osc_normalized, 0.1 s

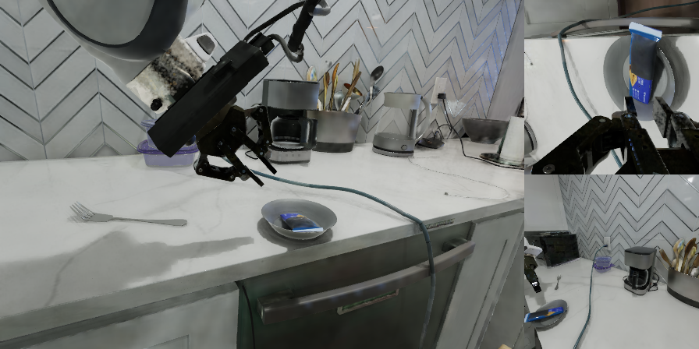R 407 92 113, -10 -70 -71, 18 69 -71, 24. Camera 50 328 251, 79 -52 -31, -53 -84 6

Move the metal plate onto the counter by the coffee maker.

[0.004, 0.002, -0.020, 0.000, 0.000, 0.000, 0.45]
